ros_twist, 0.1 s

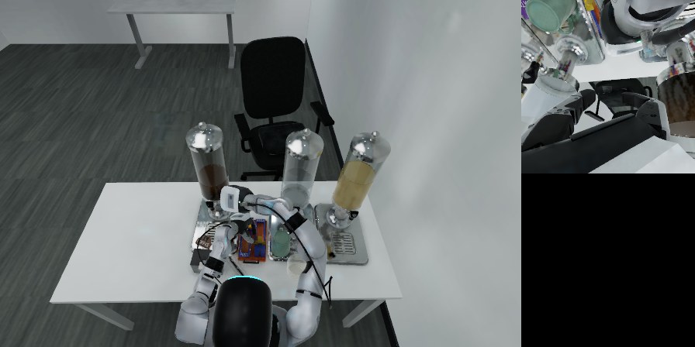R 411 48 294, 50 -25 -83, 26 96 -13, 33, tips 12 109 170, 8 162 177, -1 112 104, -22 117 102, -41 127 102. L 383 10 97, -27 -57 -78, 96 -10 -26, 34, tips 13 108 164, 20 164 177, 17 112 102, 38 117 97, 57 126 94. Camera -128 -36 1108, 65 2 -76, 4 -100 0

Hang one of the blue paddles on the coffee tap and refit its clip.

right_twist: {linear: {x: 0.000, y: 0.000, z: 0.000}, angular: {x: 0.00, y: 0.00, z: 0.00}}
right_gripper: {position: 0.040}
right_thumb: {thumb_x: 0.000, thumb_y: 0.000, thumb_z: 0.000}
right_index: {index_x: 0.000, index_y: 0.000, index_z: 0.000}
right_middle: {middle_x: 0.000, middle_y: 0.000, middle_z: 0.000}
right_ring: {ring_x: 0.000, ring_y: 0.000, ring_z: 0.000}
right_little: {little_x: 0.000, little_y: 0.000, little_z: 0.000}
left_twist: {linear: {x: 0.002, y: 0.000, z: 0.004}, angular: {x: 0.00, y: 0.00, z: 0.00}}
left_gripper: {position: 0.034}
left_thumb: {thumb_x: 0.000, thumb_y: 0.000, thumb_z: 0.000}
left_index: {index_x: 0.000, index_y: 0.000, index_z: 0.000}
left_middle: {middle_x: 0.000, middle_y: 0.000, middle_z: 0.000}
left_ring: {ring_x: 0.000, ring_y: 0.000, ring_z: 0.000}
left_little: {little_x: 0.000, little_y: 0.000, little_z: 0.000}
